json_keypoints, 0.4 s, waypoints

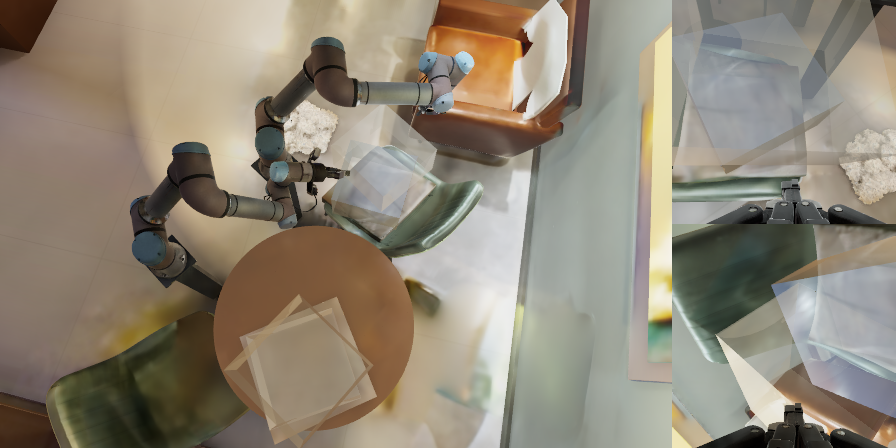R 291 451 148, 48 75 -46, -73 5 -68, 1. L 323 858 165, -18 -35 -92, -98 6 17, 0. Camera 775 -105 1799, -21 21 -95, 71 70 0
{"right": {"points": [232.7, 360.9, 202.9, 298.0, 450.0, 155.0, 283.0, 451.1, 140.9]}, "left": {"points": [344.2, 900.5, 275.6, 313.1, 858.6, 167.1, 332.8, 857.5, 163.7]}}

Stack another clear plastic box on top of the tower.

{"right": {"points": [233.2, 367.1, 179.6, 297.1, 457.0, 131.3, 282.2, 457.9, 117.6]}, "left": {"points": [341.4, 894.5, 251.9, 310.0, 852.7, 143.4, 329.7, 851.6, 140.0]}}
